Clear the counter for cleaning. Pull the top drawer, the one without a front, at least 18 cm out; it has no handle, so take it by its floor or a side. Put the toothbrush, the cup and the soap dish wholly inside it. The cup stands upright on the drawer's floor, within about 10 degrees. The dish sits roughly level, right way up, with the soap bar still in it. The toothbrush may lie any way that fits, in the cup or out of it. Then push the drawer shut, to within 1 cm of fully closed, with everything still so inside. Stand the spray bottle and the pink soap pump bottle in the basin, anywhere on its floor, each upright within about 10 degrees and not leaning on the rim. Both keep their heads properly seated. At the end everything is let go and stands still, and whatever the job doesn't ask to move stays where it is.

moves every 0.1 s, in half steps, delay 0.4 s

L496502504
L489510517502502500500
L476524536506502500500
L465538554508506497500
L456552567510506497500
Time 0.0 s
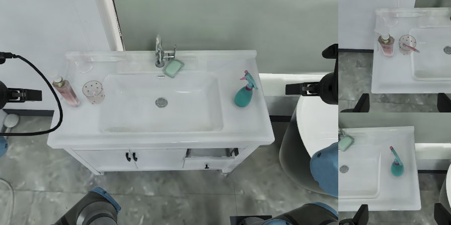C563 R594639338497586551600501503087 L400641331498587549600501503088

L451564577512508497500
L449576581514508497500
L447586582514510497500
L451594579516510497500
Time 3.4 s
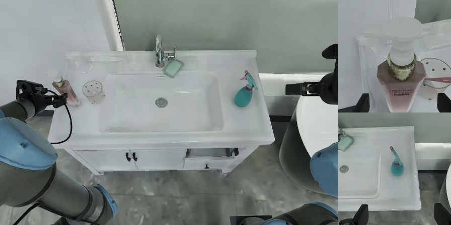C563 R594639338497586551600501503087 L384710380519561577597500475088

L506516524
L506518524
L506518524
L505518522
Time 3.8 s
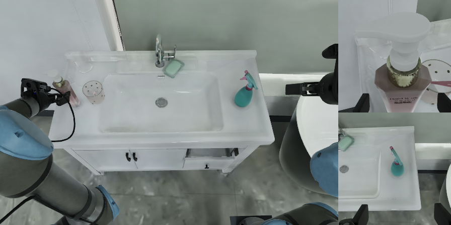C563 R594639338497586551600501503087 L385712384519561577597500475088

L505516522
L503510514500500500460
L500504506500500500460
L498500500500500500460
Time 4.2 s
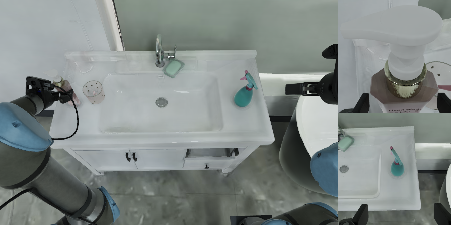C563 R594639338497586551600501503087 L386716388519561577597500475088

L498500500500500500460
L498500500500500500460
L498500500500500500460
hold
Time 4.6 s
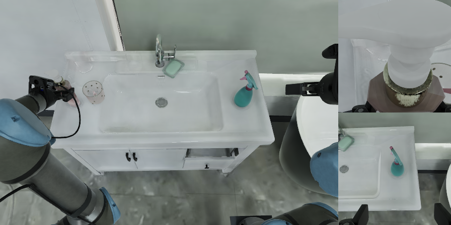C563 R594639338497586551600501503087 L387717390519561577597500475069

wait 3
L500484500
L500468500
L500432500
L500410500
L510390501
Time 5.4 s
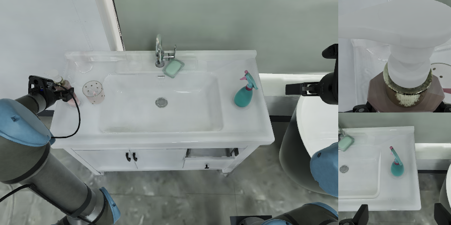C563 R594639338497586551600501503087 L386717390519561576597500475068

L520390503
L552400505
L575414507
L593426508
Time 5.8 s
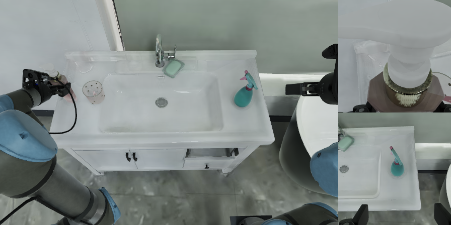C563 R594639338497586551600501503087 L387703390519562576597500475068

L593426508
L597428506
L597428506
L591434506
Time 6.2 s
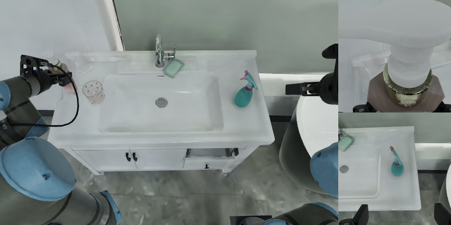C563 R594639338497586551600501503087 L396689391519562576597500475068

L583438507
L550462503
L524482500
hold
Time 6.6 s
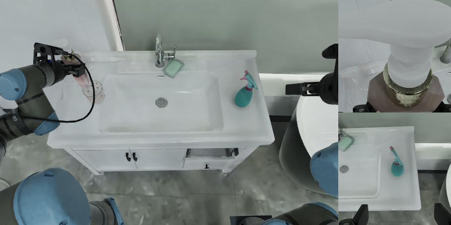C563 R594639338497586551600501503087 L413676392519562576597500475068

hold
hold
hold
hold
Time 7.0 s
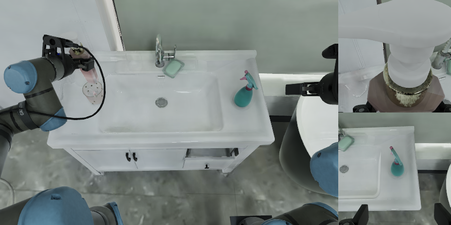C563 R594639338497586551600501503087 L421670393519561576597500475068

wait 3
L504508506
L517536521500506500490
L539578540500514500490
L562622552500520500490
L584656553498524500490
L603682543498526500490
L620698526498528500490
L629706506500530500490
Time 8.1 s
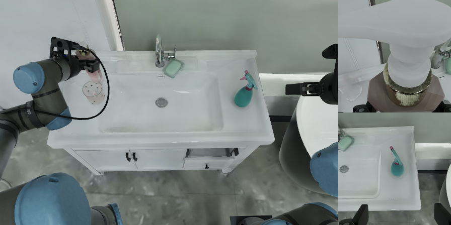C563 R594639338497586551600501503087 L426678397523561576595501470068

L629702484498528500490
L620686466498526500490
L605658457498522500490
L581622457500518500490
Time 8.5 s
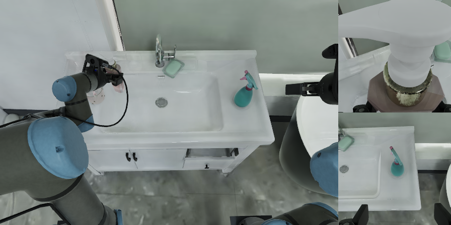C563 R594639338497586551600501503087 L445711404535561571589501455068

L552576469500512500490
L521534485
L504510496
hold
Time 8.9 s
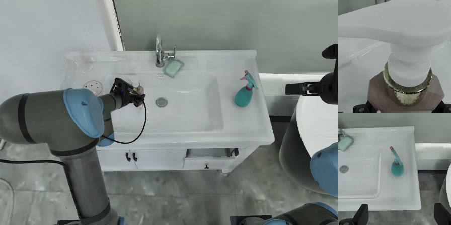C563 R594639338497586551600501503087 L468746398547562563580500440068

hold
hold
L500504500
L500506500
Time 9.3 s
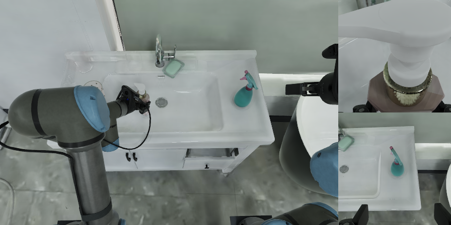C563 R594639338497586551600501503087 L471750396549562562579500438068

L500506500
L498506502
L498504502
L498504502
L500504502
L500506502
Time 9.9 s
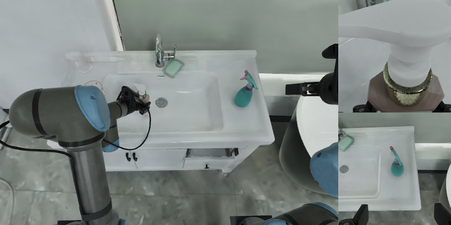C563 R594639338497586551600501503087 L471751395549562562579500438068

L500504502
L500504500
L500504502
L500504502
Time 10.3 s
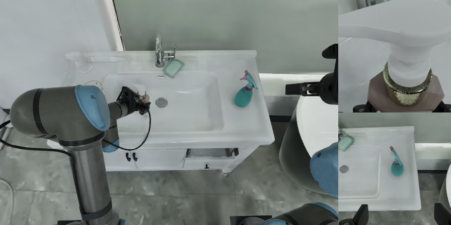C563 R594639338497586551600501503087 L471752396549562562579500438068

L500504502
L500504500
L500506500
L500500500
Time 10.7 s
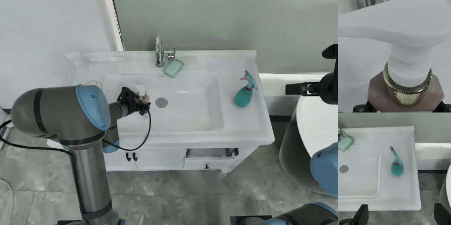C563 R594639338497586551600501503087 L471752396549562562579500438068

hold
L500498500
hold
L500498500500500500520
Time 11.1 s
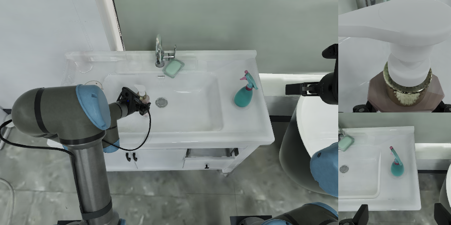C563 R594639338497586551600501503087 L471752396549561562578501438068

L500498500502500500520
L500498500502500500520
L500500500500500500513
hold
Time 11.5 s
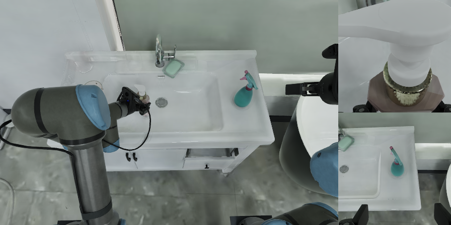C563 R594639338497586551600501503087 L471752396549562562578500438068

hold
hold
hold
hold
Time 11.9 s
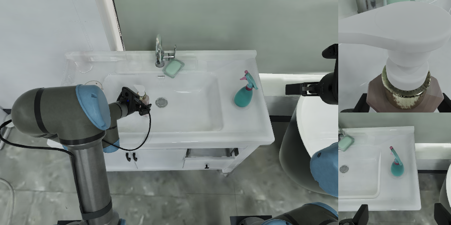C563 R594639338497586551600501503087 L471752396549561562578501438087

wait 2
L489484487
L478470471
L461446448
L452434439
L456410445492494505470
L465398456485490511470
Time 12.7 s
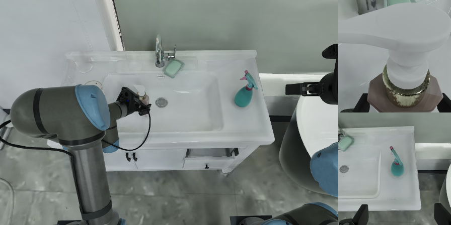C563 R594639338497586551600501503087 L469750394549561562579501438087

L476386468479486515460
L478386469477486514460
L482390475479484513460
L482392477479484513460
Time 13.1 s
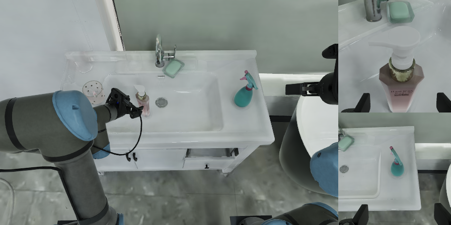C563 R594639338497586551600501503087 L462737385546564561580500440078

L491434487489492509471
L498472494494498502485
L502504500
L500504498
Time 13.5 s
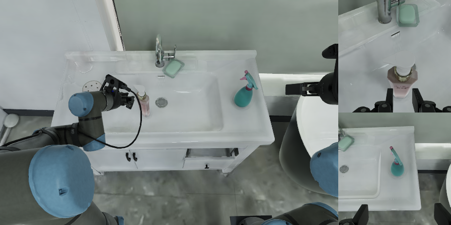C563 R594639338497586551600501503087 L457714379532577555586500449015

hold
hold
hold
hold
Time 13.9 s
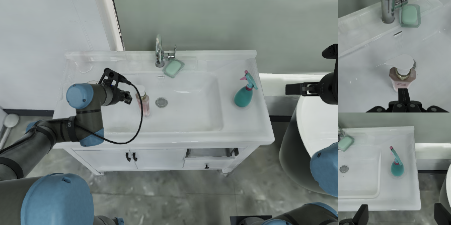C563 R594639338497586551600501503087 L457710379531579553586500450000

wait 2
L508504497500502502500
L530514494501512510500
L563526488499528522500
L597538478500544532500
L624548466501558542500
L647558452503570548500
L664562437506580556500
L673564419506588560500
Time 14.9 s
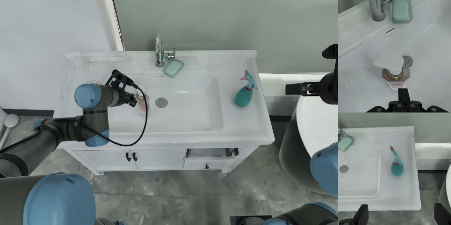C563 R594639338497586551600501503087 L464714377530582550580507440000

L678564400508594562500
L675562386510598561500
L670558375514598561500
L658550367516596561500
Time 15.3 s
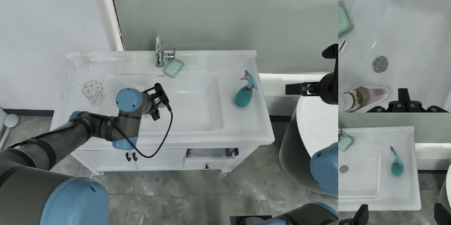C563 R594639338497586551600501503087 L491725367523589539540528413000

L643544362516590557500
L626536366515584553500
L608528375515574545500
L585520392514562537500
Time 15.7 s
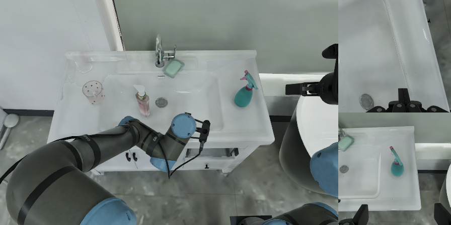C563 R594639338497586551600501503087 L523736346509593536469536412000

L563514416512546527500
L537510448507528518500
L517504477503512508500
L506500494
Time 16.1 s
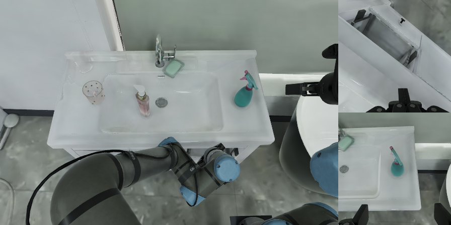C563 R594639338497586551600501503087 L547743320498590544417523449000

hold
hold
hold
hold
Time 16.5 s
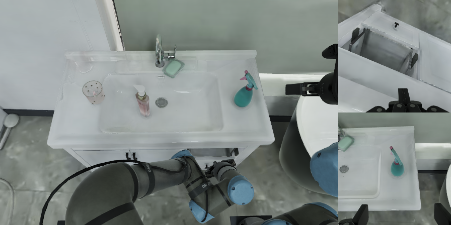C563 R594639338497586551600501503087 L551744313497588547410518460000

L506508506502502500500
L519534519502508502500
L538574536506518506500
L551614551509528507500
L552648559511534509500
L544674559513538511500
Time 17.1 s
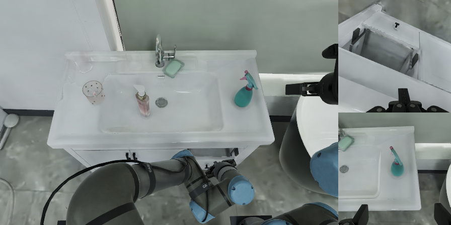C563 R594639338497586551600501503087 L552745314497588547410518461000

L531694552515540513500
L513702541515540515500
L494698528515536515500
L477682518515532515500
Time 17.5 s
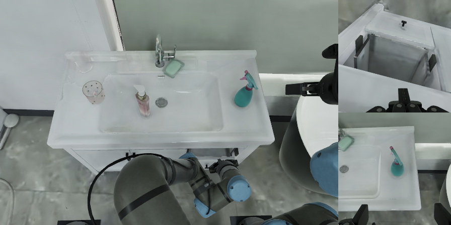C563 R594639338497586551600501503087 L561767323502585552403515479000

L468656506515528513500
L468620500513522511500
L476576498509514507500
L488534501504506504500
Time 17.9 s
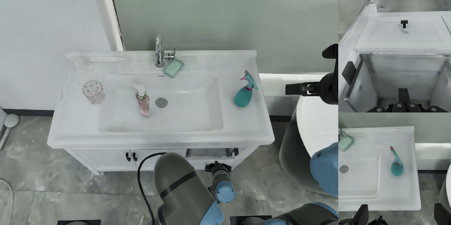C563 R594639338497586551600501503087 L563803329509580559400507505000

L494508502
hold
hold
hold
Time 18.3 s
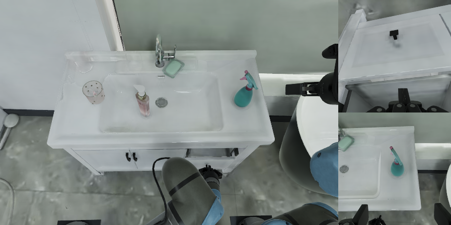C563 R594639338497586551600501503087 L558823329512577563402500518000

hold
L504514538502502500500
L510546618508506497500
L504570690514508495500
L491564675516508497500
L490532593508504499500
L496510524
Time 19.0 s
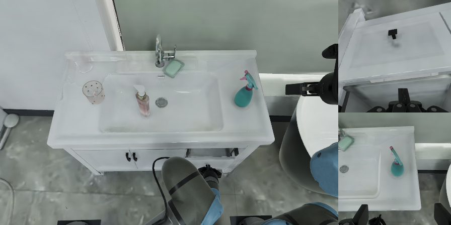C563 R594639338497586551600501503087 L559825334512576564402500519000

hold
hold
L502496502
L502496502
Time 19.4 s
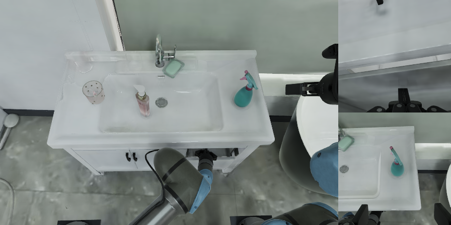C563 R594639338497586551600501503087 L558834359516571569403500523000

hold
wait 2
L500502500
hold
L500504500
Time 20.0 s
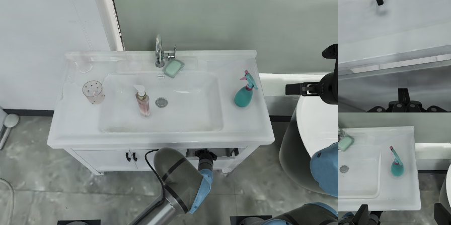C563 R594639338497586551600501503087 L558834359516571569403500523000

L500506498
L500508498
L500508498
L500508498
L498508498
L498508498
L500508498
L500508498
L500508498
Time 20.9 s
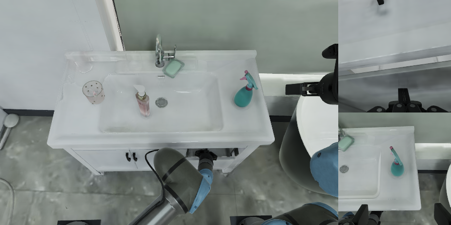C563 R594639338497586551600501503087 L558835359516571569403500523000

L498508498
L500508498
L500508498
L500508498
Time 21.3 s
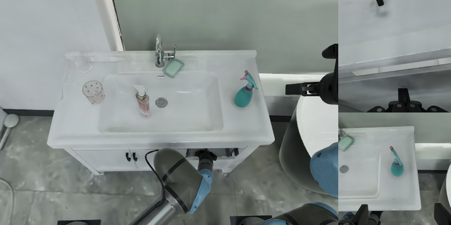C563 R594639338497586551600501503087 L558836359516571569403500523000

L498508498
L500500500
hold
L500498500
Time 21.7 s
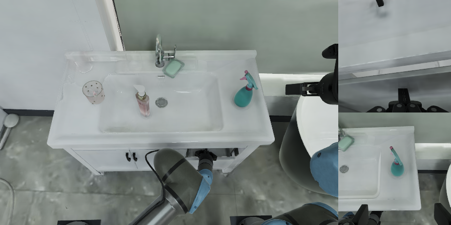C563 R594639338497586551600501503087 L558836360516571569403500523000

hold
L500502500
L500508500
L499508488
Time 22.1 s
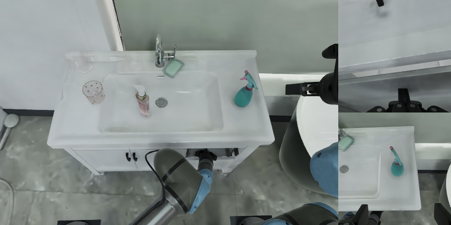C563 R594639338497586551600501503087 L559836360516571569403500523000

L498506474
L500506462
L502506462
L502506462
L500506462
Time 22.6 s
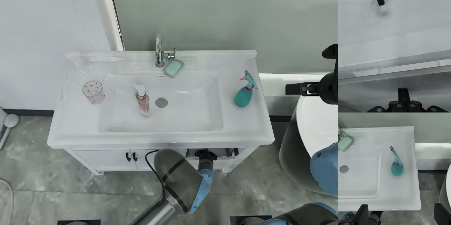C563 R594639338497586551600501503087 L559836359516571569403500523000

L499506460
L500506472
L500506472
L500506470
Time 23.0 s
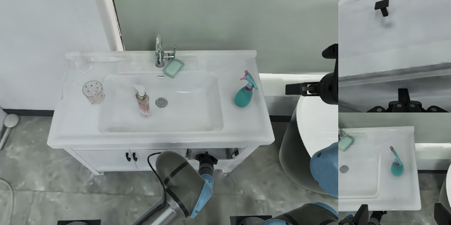C563 R594639338497586551600501503087 L559836353516571569403500522000

L499506460
L499506460
L500506462
L500506462
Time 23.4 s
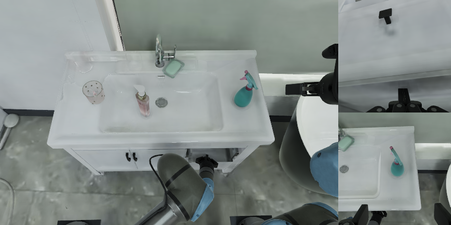C563 R594639338497586551600501503087 L559836349516571569403500522000

L500506462
L500504470
L500504472
L500506470
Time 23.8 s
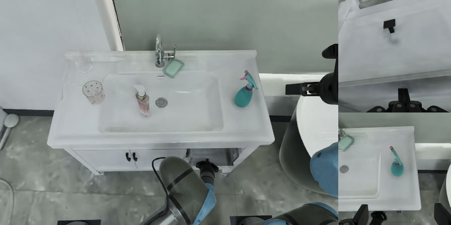C563 R594639338497586551600501503087 L559836342516571569403500522000

L500506462
L500504462
L499504460
L500504462
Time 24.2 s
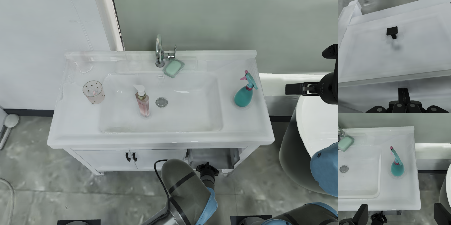C563 R594639338497586551600501503087 L559836337516571569403500522000

L500504464
L500504474
L500504472
L500504468
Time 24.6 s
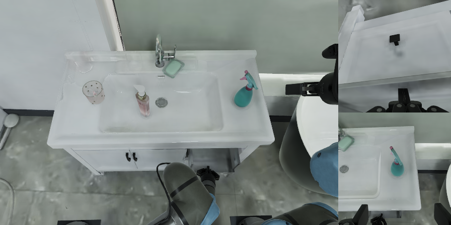C563 R594639338497586551600501503087 L559836331516571569403500522000

L500504462
L500504464
L500504464
L500504462
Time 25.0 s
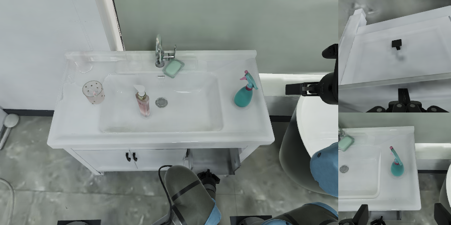C563 R594639338497586551600501503087 L560836326516571569403500522000

L500504462
L500504472
L500504472
L500504470
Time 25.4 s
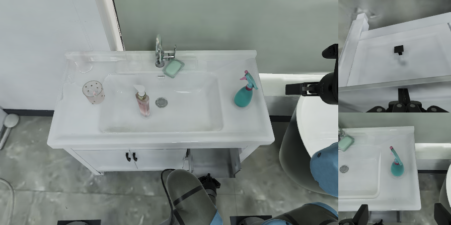C563 R594639338497586551600501503087 L560836321516571569403500522000

L500504462
L500504464
L500504464
L500504464
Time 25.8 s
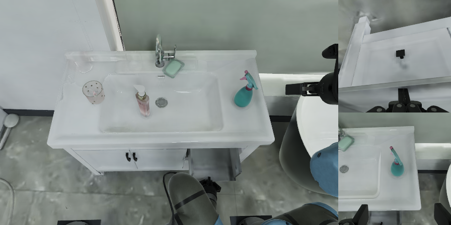C563 R594639338497586551600501503087 L560836316516571569403500522000

L500504462
L500504472
L499472482
L499440490
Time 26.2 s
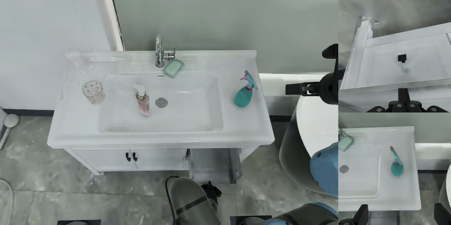C563 R594639338497586551600501503087 L560836310516571569403500522000

L497404514486500503500
L492394539470500506500
L492426537474500506500
L497468516488500503500
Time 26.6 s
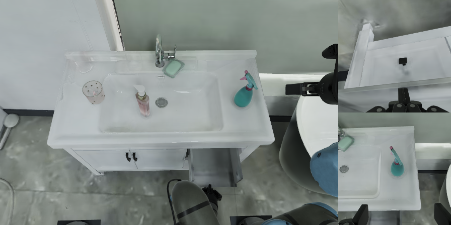C563 R594639338497586551600501503087 L560834306516571569403500523000

hold
hold
hold
hold
